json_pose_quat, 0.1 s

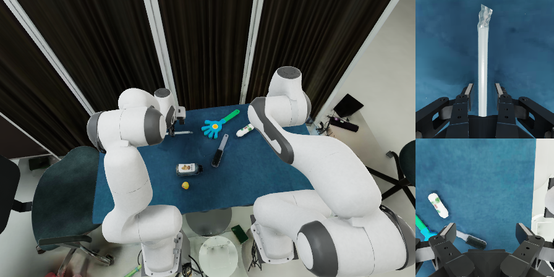R 327 -249 310, -1 -1 -100, -100 0 1, 85. L 548 186 26, 0 1 -100, -100 1 0, 30. Camera -176 36 1155, 50 -3 -86, -10 -100 -2
{"right": {"position": [0.327, -0.249, 0.310], "rotation": [0.006, 0.708, -0.706, 0.000], "gripper": 0.085}, "left": {"position": [0.548, 0.186, 0.026], "rotation": [0.003, -0.705, 0.709, 0.004], "gripper": 0.030}}

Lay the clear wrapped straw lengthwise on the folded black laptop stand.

{"left": {"position": [0.549, 0.186, 0.022], "rotation": [-0.001, -0.699, 0.715, -0.002]}}
